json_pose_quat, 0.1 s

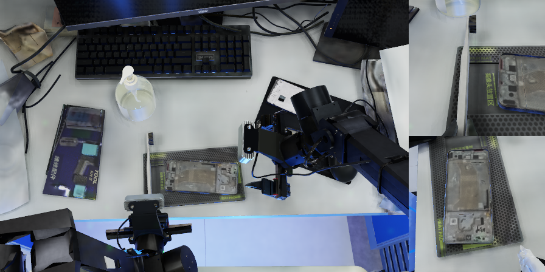R 264 -113 103, 3 63 -78, 100 -7 -2, 87. L 208 98 21, 91 7 -42, 7 -100 -1, 7. Camera -2 -4 866, 39 -2 -92, -1 -100 1
{"right": {"position": [0.264, -0.113, 0.103], "rotation": [0.234, -0.692, -0.640, -0.238], "gripper": 0.087}, "left": {"position": [0.208, 0.098, 0.021], "rotation": [0.022, -0.841, -0.028, -0.540], "gripper": 0.007}}

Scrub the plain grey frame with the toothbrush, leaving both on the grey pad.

{"right": {"rotation": [0.235, -0.691, -0.641, -0.237]}, "left": {"position": [0.209, 0.099, 0.019], "rotation": [0.023, -0.841, -0.028, -0.540], "gripper": 0.000}}
